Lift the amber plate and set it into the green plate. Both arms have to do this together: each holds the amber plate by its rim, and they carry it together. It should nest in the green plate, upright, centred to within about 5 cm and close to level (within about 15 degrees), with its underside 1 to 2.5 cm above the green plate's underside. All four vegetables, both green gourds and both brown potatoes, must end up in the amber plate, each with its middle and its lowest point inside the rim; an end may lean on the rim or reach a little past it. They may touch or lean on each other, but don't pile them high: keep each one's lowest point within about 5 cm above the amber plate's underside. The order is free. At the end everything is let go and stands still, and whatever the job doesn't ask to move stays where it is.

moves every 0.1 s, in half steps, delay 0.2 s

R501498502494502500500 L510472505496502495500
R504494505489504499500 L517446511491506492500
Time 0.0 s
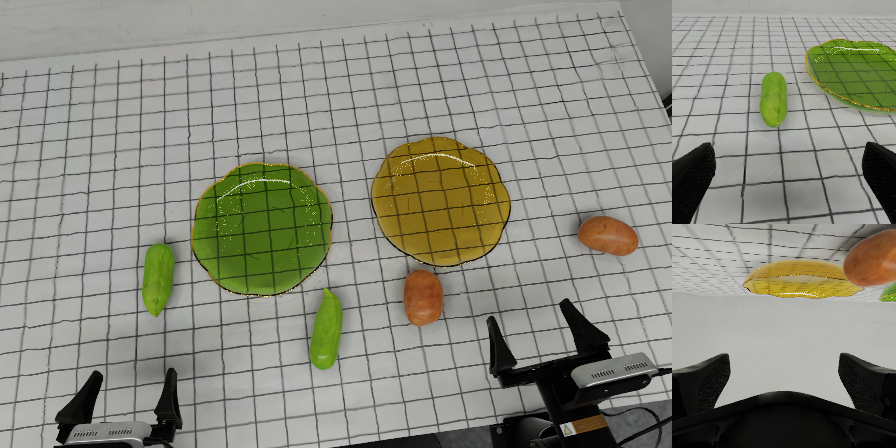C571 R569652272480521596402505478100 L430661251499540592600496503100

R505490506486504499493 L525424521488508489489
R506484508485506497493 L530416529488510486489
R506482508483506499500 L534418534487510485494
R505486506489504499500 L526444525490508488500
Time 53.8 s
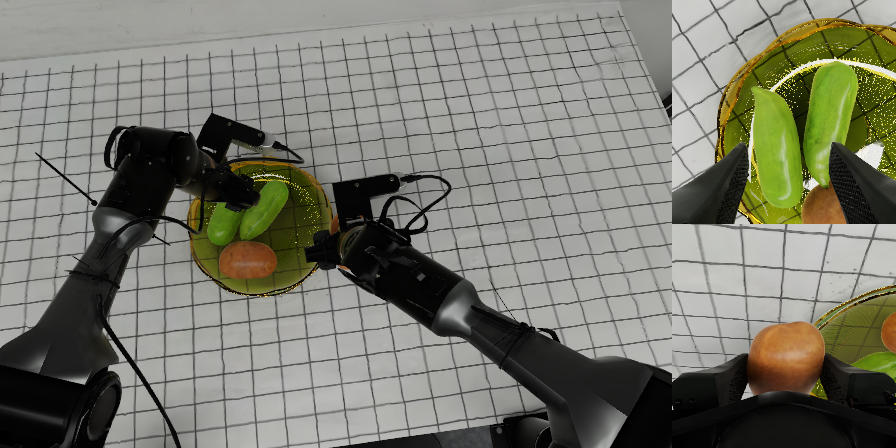C571 R506661300493593536402501479063 L456661321509597522593500462057

R449510520 L431480490501484502500
R445516518499494498490 L430480488503482500500
R436520520499494498490 L426478490503482500500
R428522524499494498490 L420478486503480500500
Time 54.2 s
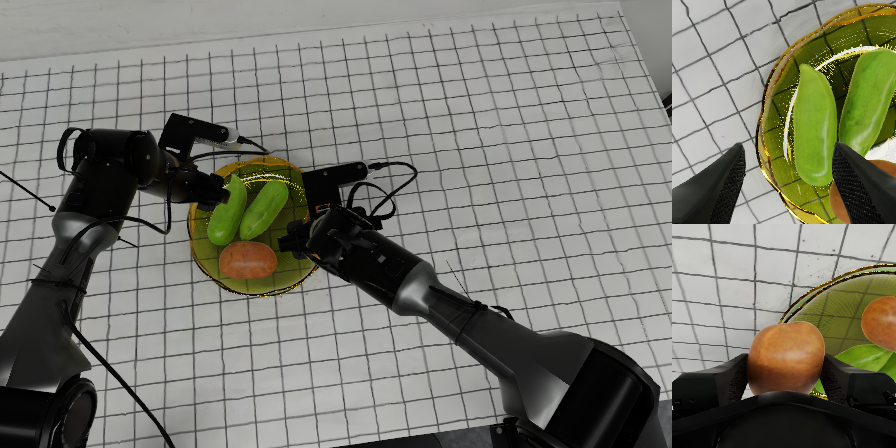C571 R497662305492593536403501475063 L445659319507597523596500471059

R443538517499494498490 L443480491503484500500
R462548508 L471486493503492500500
R477552504 L490490498
R478544505 L499492498
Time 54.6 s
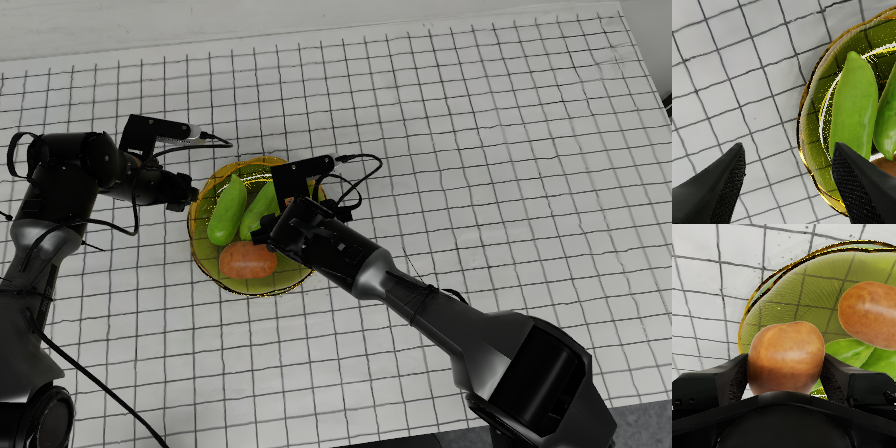C571 R488668307493594534404503473063 L435657318504597524598501480059

R481528508 L499490498
R485522507 L499490498
R490520506 L499492498
R491520505 L500496500
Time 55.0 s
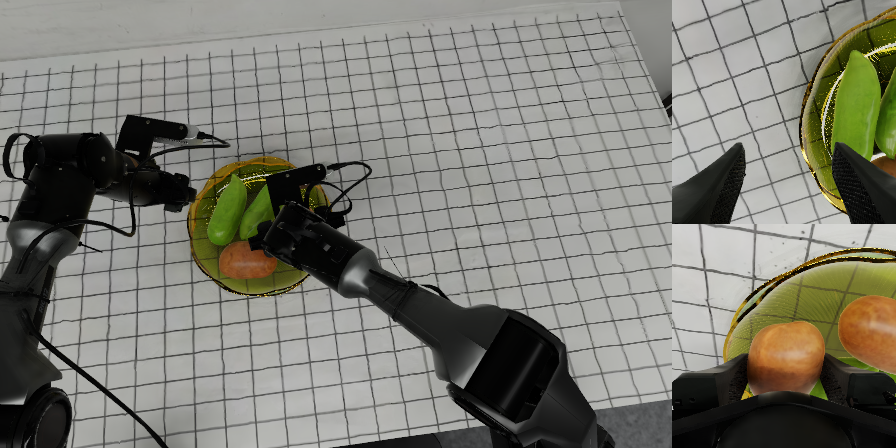C571 R486674308494594533404503472063 L435657317504597524598501480059

R494522505
R497526503
R498526504
R498526504
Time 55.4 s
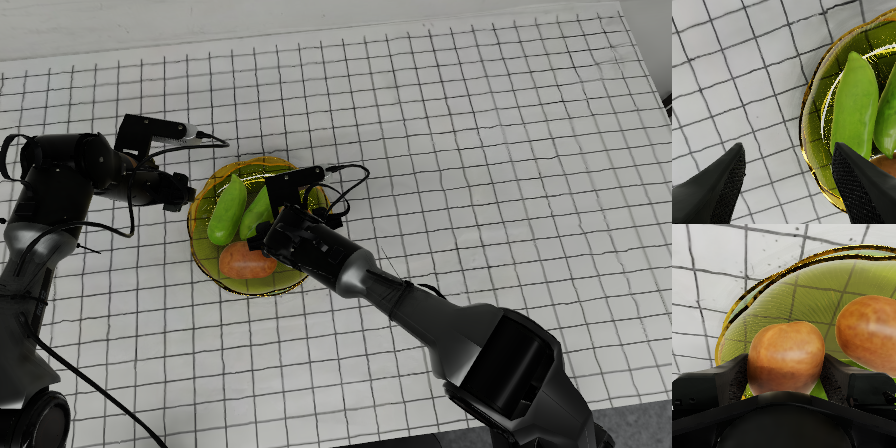C571 R485675308492594533404502472063 L435656317504597525598501480059

R498518504
R498512504
R500510503
R500510503
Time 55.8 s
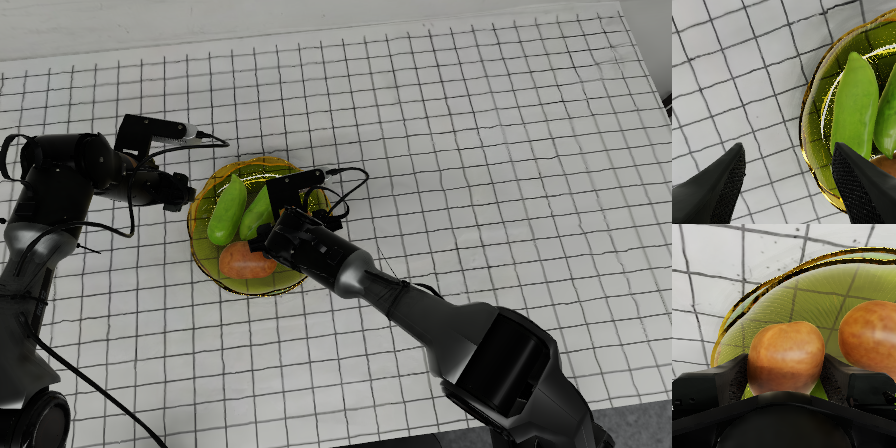C571 R485677308492594534404502472063 L435656317504597525598501480059

R500510503
R498510501
R498508501
R500508500
R501506502
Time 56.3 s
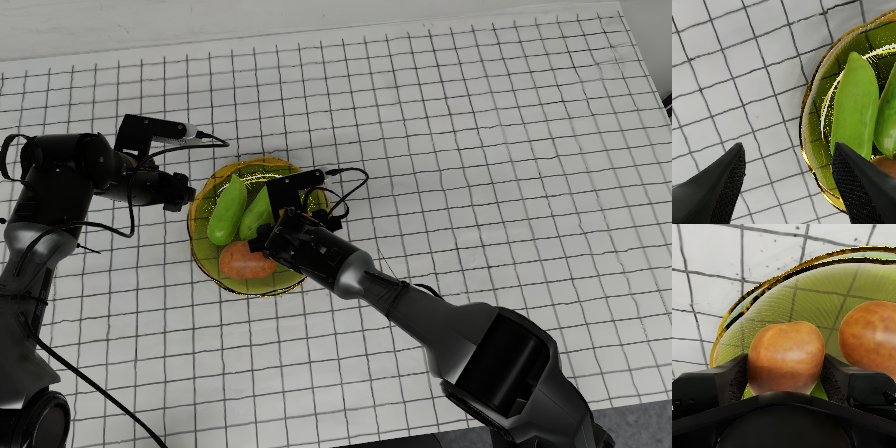C571 R485678308492594534404502472063 L435656317504597525598501480059

hold
hold
hold
R502502499499498498514
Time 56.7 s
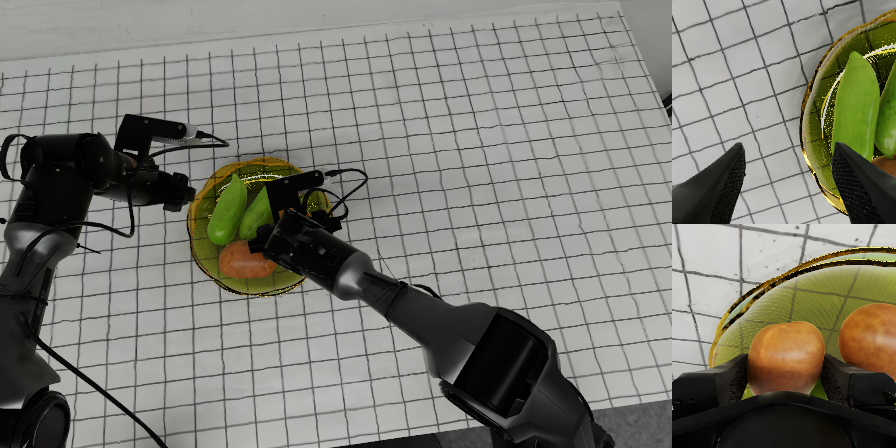C571 R485678308492593535404502472063 L435656317504597525598501480059

R500502500499498498514
R500502500500498500511
R499498498
R499494498
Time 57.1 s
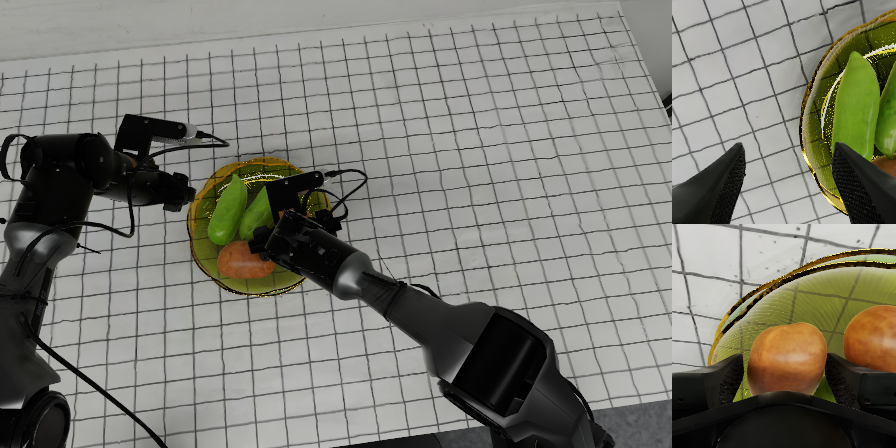C571 R485680308492594534404503472075 L435656317504597525598501480059

R499494498
R499470496
R501448492
R511414488501500504506
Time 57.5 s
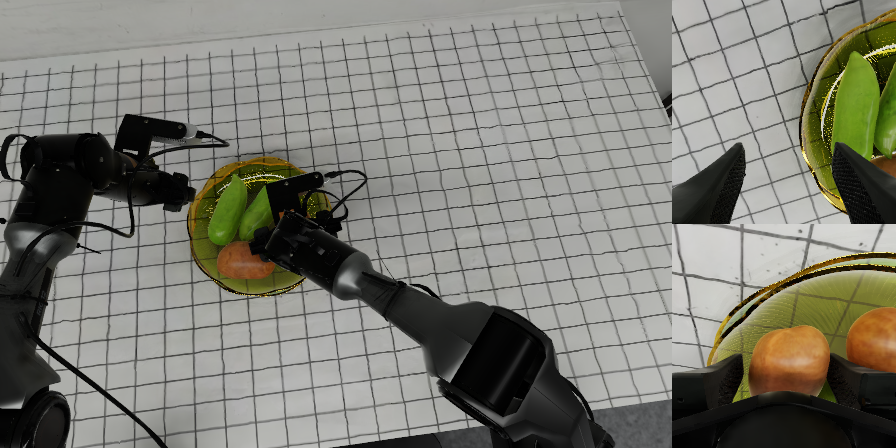C571 R485680308492594534404503471075 L435656317504597525598501480059

R521388485502500506506
R544404497502496506505
R566434510501492504500
R582462522498490501500
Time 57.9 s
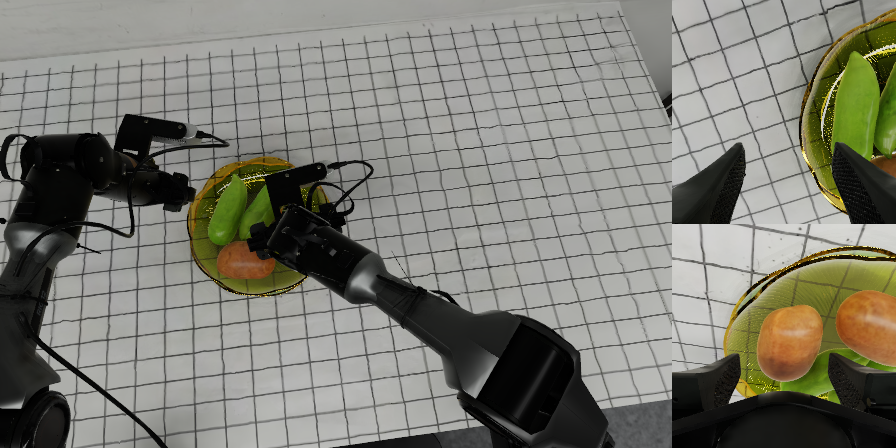C571 R487665307489592536405500469081 L435656317504597525598501480059

R564482520498492501500
R561486519500492503500
R567486517501490504500
R578484518502490506500
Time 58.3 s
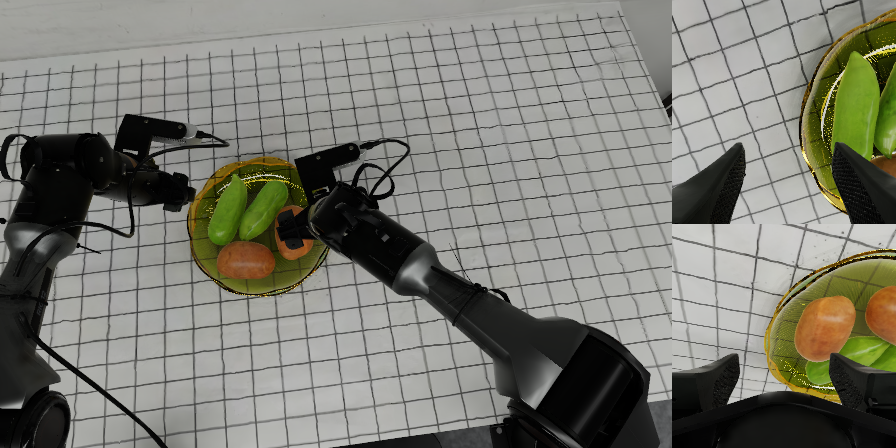C571 R498661310487593535407501464082 L435656317504597525598501480059

R561486516504492505500
R561486514504492505500
R567488511505492503500
R576488509505492503500
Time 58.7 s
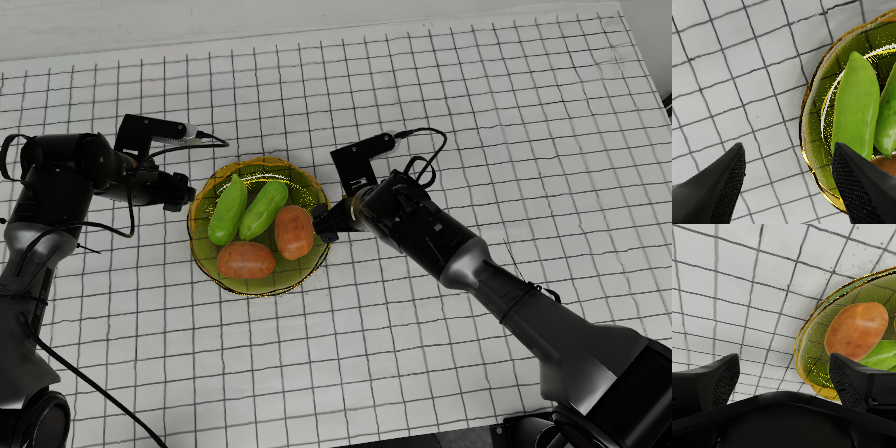C571 R510659312484592535409500458082 L435656317504597525598501480059

R562488508504494505500
R551488504507496505500
R541490502507496505500
R537492500507498505500
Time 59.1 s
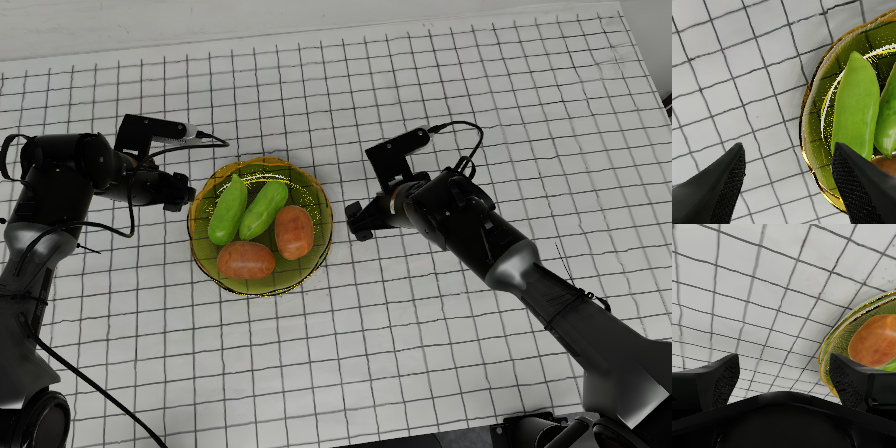C571 R521658313482591536411500454082 L435656317504597525598501480059

R533492501505498503500
R528494502
R523494502
R518494503503500503500
